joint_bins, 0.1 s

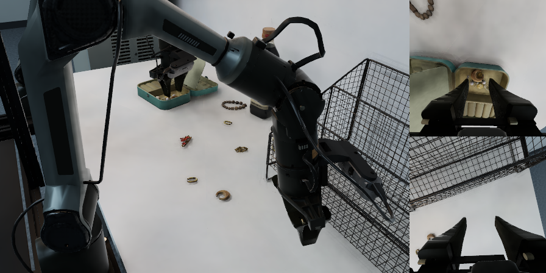R joints -20 95 -59 0 46 -1, 315 -412 89, 17 -6 -98, -34 -94 0, 59. L joints -11 113 -73 -3 53 62, 365 225 41, 2 1 -100, -94 -33 -2, 39. Camera -8 -715 507, 38 76 -53, 89 -45 0

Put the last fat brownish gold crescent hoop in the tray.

128 128 128 128 128 128 152 124 125 124 128 134 128 100
